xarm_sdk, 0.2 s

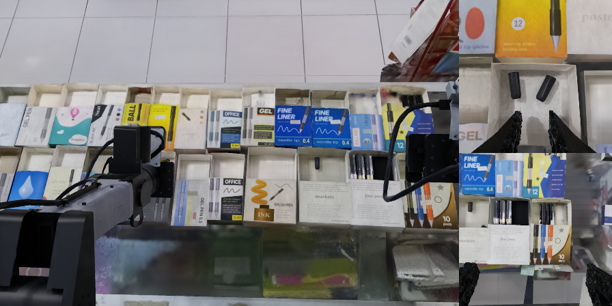R 316 -258 206, 44 -1 -90, -2 -100 0, 94. L 377 222 24, 54 -1 -84, -2 -100 0, 26. Camera -16 19 846, 47 6 -88, 3 -100 -5
right.set_servo_cartesian([315.5, -257.9, 206.1, 179.7, -25.9, -1.2])
right.set_gripper_position(848)
left.set_servo_cartesian([377.3, 222.0, 23.8, -179.7, -32.6, -1.2])
left.set_gripper_position(235)

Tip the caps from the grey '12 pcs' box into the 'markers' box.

right.set_servo_cartesian([315.5, -257.9, 206.1, 179.8, -25.8, -1.2])
left.set_servo_cartesian([345.2, 222.6, 24.8, -179.5, -33.7, -1.3])
left.set_gripper_position(232)
